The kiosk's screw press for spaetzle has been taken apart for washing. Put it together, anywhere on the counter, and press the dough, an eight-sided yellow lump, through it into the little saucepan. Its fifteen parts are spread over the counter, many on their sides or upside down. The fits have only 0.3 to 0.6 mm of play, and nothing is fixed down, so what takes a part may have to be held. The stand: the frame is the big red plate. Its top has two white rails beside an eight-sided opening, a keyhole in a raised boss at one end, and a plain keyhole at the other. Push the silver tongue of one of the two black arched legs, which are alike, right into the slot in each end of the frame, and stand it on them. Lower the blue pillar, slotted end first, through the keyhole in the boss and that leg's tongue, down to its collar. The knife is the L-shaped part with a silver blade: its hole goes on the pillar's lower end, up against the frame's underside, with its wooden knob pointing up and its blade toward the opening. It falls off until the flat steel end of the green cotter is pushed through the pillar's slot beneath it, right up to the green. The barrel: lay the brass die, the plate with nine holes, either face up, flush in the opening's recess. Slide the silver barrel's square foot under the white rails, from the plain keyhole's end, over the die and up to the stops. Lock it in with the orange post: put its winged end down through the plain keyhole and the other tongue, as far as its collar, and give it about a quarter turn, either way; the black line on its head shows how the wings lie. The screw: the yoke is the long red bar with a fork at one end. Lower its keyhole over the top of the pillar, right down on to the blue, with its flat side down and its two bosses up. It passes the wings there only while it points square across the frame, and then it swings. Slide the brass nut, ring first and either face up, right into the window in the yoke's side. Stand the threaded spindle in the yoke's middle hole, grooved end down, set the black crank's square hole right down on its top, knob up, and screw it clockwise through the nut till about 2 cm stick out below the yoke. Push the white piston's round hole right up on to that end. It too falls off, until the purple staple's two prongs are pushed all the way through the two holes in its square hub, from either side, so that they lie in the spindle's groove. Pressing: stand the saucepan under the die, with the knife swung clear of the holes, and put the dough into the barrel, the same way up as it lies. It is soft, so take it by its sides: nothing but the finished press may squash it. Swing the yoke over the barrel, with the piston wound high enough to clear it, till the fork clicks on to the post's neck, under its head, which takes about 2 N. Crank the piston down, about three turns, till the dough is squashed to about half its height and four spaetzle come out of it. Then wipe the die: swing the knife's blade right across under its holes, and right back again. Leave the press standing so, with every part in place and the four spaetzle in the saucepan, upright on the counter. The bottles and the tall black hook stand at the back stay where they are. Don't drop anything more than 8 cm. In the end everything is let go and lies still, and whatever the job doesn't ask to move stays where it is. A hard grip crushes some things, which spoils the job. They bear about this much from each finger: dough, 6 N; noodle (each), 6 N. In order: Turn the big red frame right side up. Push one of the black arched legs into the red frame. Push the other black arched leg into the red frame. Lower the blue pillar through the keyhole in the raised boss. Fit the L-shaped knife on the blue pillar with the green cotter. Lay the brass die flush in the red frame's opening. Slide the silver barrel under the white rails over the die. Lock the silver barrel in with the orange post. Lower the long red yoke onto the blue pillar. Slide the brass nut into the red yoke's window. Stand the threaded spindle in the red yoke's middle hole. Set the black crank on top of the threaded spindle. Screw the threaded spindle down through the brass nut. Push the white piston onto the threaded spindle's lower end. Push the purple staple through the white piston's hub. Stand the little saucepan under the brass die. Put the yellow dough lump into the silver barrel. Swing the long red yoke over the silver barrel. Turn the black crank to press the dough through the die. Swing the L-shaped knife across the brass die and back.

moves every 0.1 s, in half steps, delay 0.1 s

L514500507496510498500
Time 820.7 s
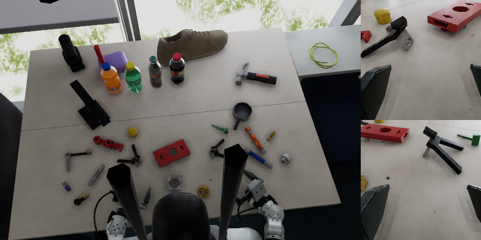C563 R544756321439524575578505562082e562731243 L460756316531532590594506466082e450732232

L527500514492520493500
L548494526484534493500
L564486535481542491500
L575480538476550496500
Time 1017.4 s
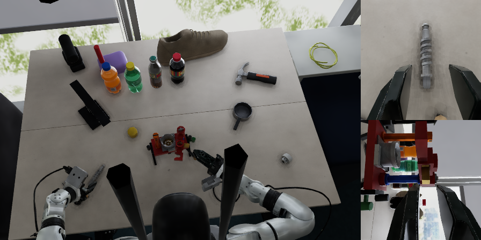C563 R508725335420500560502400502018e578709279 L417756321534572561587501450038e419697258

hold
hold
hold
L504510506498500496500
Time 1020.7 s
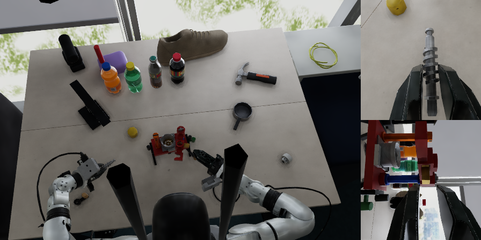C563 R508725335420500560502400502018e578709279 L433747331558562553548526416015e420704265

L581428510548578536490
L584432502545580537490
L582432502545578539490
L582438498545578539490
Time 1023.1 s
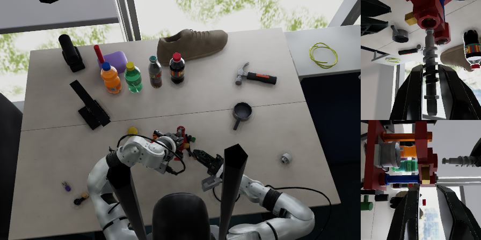C563 R508725335420500560502400502018e578709279 L498708341538572558415501553015e445693302

L508490499
L506490500
L504494500
hold
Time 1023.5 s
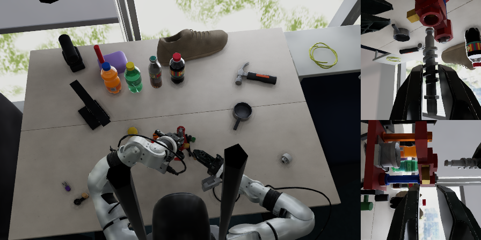C563 R508725335420500560502400502018e578709279 L499707340539571559416500554015e445692302

hold
hold
L498508500502500498490
L496516500504500498490
L496522498506500498490
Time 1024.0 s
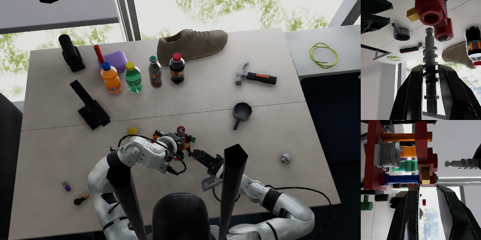C563 R508725335420500560502400502018e578709279 L499709340539570559416500555015e445693302

L494522500506498498490
L496514502
L496512502
L496514502
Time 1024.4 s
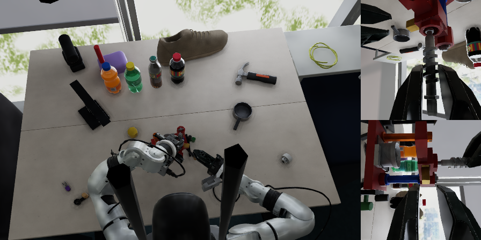C563 R508725335420500560502400502018e578709279 L498712340539568562416499555015e444698302

L498518500
L498518502
L500518500
L500514500
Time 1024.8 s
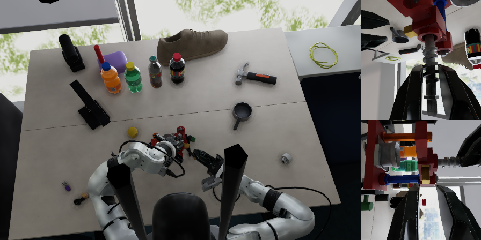C563 R508725335420500560502400502018e578709279 L498714341539568562416499554015e444699301

L500508500
L500504500
L500504500
L498506498
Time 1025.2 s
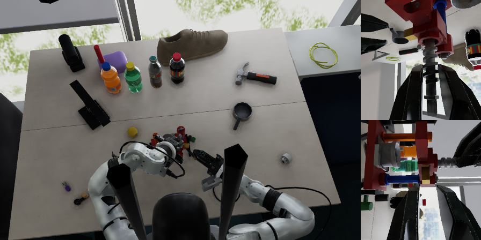C563 R508725335420500560502400502018e578709279 L498714341539568562416499554015e444700301

L498506498
hold
hold
hold
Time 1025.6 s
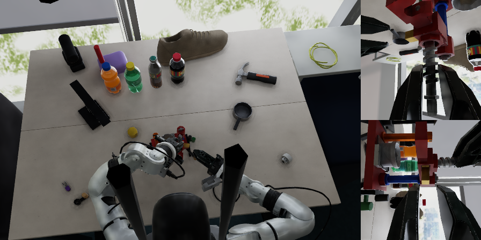C563 R508725335420500560502400502018e578709279 L498715340539568562416500554015e443701301

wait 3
L500500502
L500498502502498500490
L498502502
L498506502
L500510502
L502510502
L502508500
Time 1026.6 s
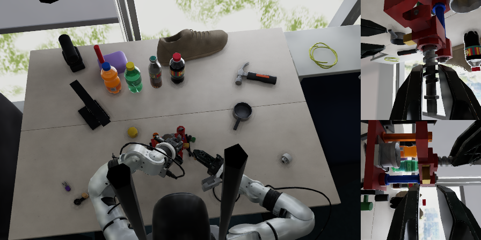C563 R508725335420500560502400502018e578709279 L498717341538568562415499553015e443702301

L504504498502502500490
hold
L502500498500500498490
hold
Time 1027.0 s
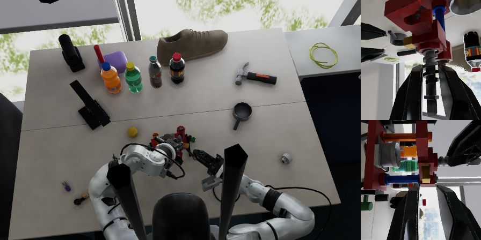C563 R508725335420500560502400502018e578709279 L498717341539568563415499553015e443702301

L502500498498500500490
L500500500
L500500498498502502490
L502500500500502502490
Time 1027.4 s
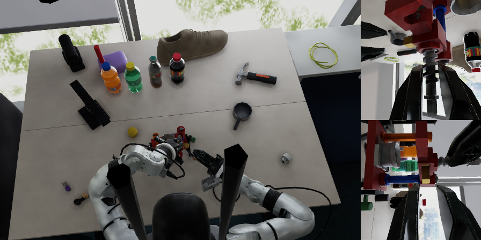C563 R508725335420500560502400502018e578709279 L498717341539568562415500553015e443702301

L500500500502502502490
L500500500502500500490
L500498502
L500500502
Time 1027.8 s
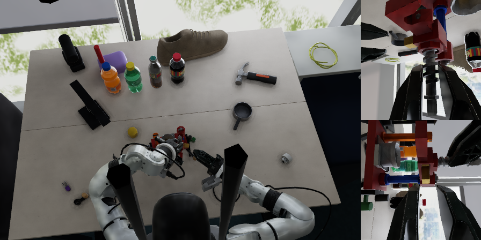C563 R508725335420500560502400502018e578709279 L498717340539568562416499554015e443702301

L500500502498498498490
hold
L500500500500500500490
hold
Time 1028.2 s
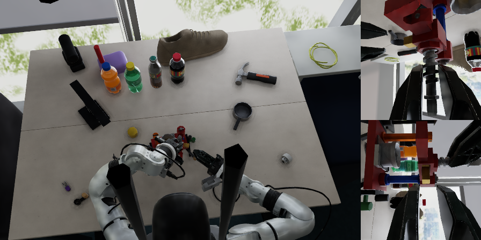C563 R508725335420500560502400502018e578709279 L498717341539568563415499553015e443702301

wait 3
L500506500498502500490
L500510500498504500490
L500512502
L500510502
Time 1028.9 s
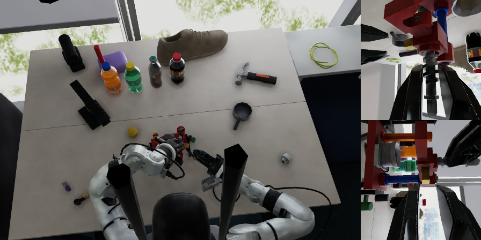C563 R508725335420500560502400502018e578709279 L498718341540568561416499555015e443703300

L500506502
hold
hold
hold
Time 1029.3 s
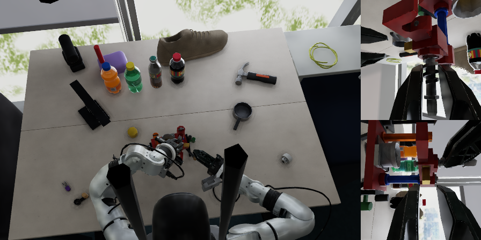C563 R508725335420500560502400502018e578709279 L498719341540568561416500555015e443703300

hold
L498502498500500500514
L498502498500500500510
L498502500498500500507
hold
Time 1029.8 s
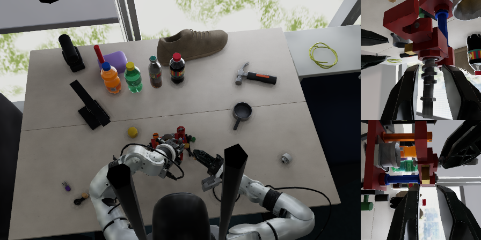C563 R508725335420500560502400502018e578709279 L498719340540568561417500555024e443704300

hold
L502496500
L497486492
L491476483
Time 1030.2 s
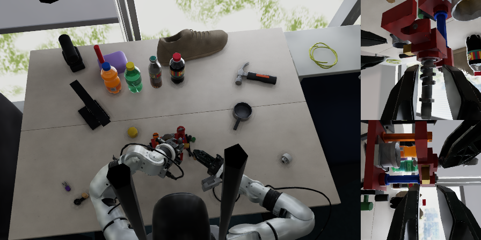C563 R508725335420500560502400502018e578709279 L498719341540568561416500555024e443703300

L488470475
L488468471
L490472467487498491500
L491476461473496482500
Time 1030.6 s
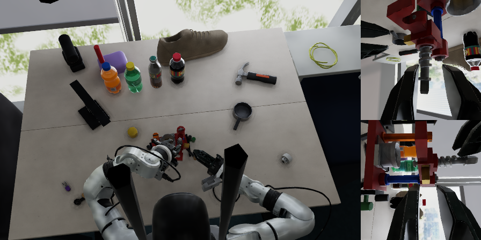C563 R508725335420500560502400502018e578709279 L494713336541569560416503554024e438699298

L487492453451490464500
L482504449437486453500
L476512448428480443500
L474514450428478441500
